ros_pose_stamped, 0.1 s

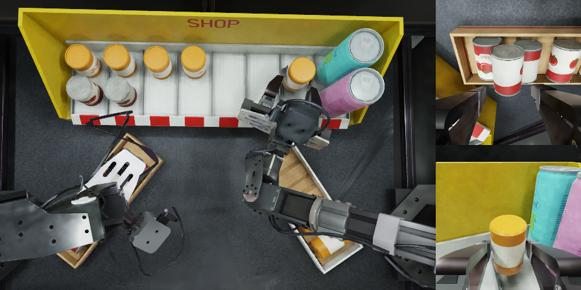R 295 -154 150, 91 -36 -18, -36 -93 2, 41. L 117 175 108, 16 20 -97, -78 62 0, 48. Camera 149 -2 708, 5 -3 -100, 0 -100 3
right_pose: {position: {x: 0.2948, y: -0.1537, z: 0.1499}, orientation: {x: 0.757, y: -0.137, z: 0.626, w: 0.124}}
right_gripper: {position: 0.0409}
left_pose: {position: {x: 0.1172, y: 0.1754, z: 0.1077}, orientation: {x: -0.431, y: 0.893, z: 0.058, w: 0.118}}
left_gripper: {position: 0.0485}

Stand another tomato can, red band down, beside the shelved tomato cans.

right_pose: {position: {x: 0.2949, y: -0.1538, z: 0.1532}, orientation: {x: 0.757, y: -0.141, z: 0.626, w: 0.121}}
right_gripper: {position: 0.0285}
left_pose: {position: {x: 0.1172, y: 0.1736, z: 0.1022}, orientation: {x: -0.435, y: 0.891, z: 0.061, w: 0.116}}
left_gripper: {position: 0.0482}
